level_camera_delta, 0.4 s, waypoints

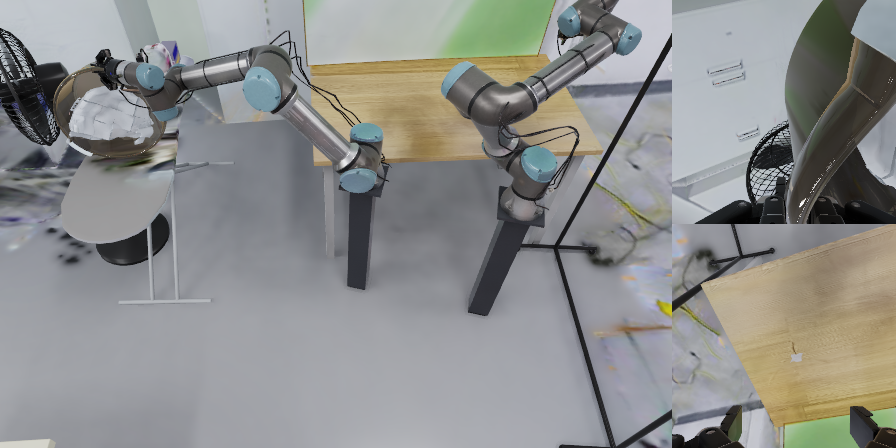R 812 879 1522, 14 86 49, -97 3 24, 87. L -818 923 1459, -82 23 52, 0 92 -40, 17. Camera 2027, 0 77 64, 100 0 0

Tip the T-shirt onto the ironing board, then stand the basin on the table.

L504497473520500507483
